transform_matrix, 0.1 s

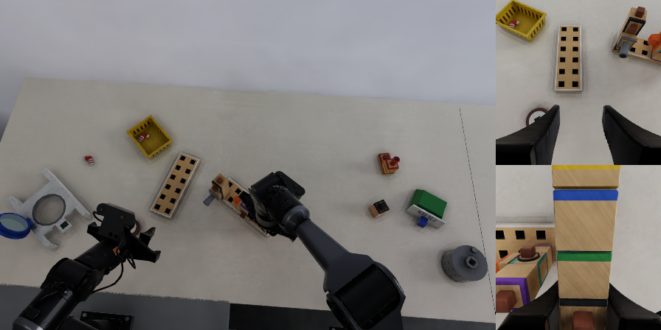R 282 -75 95, 0 0 -100, -59 -80 0, 31. L 235 217 161, 58 -20 -79, -33 -94 -1, 44. Camera 71 -36 966, 39 2 -92, 6 -100 0
right matrix: 0.804 -0.595 0.003 0.282 -0.595 -0.804 0.000 -0.075 0.003 -0.002 -1.000 0.095; gripper: 0.031
left matrix: 0.741 -0.333 0.584 0.235 -0.266 -0.943 -0.200 0.217 0.617 -0.007 -0.787 0.161; gripper: 0.044

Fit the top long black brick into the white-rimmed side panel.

right matrix: 0.809 -0.587 0.008 0.281 -0.587 -0.809 -0.007 -0.077 0.011 0.001 -1.000 0.089; gripper: 0.000
left matrix: 0.741 -0.333 0.584 0.235 -0.267 -0.943 -0.199 0.217 0.617 -0.008 -0.787 0.161
